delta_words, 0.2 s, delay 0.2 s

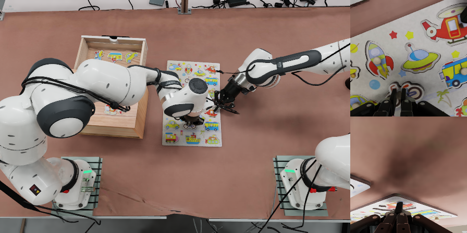R 190 1024 376, -54 64 -54, 70 -1 -71, 0. L 50 1013 298, -4 99 -10, 92 0 -38, 12. Camera 1041, -2 95 31, 100 2 0

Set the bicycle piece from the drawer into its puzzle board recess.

R left 8 down 20 away 5 tipaway 0 L right 1 down 9 near 1 tipaway 0 close 12
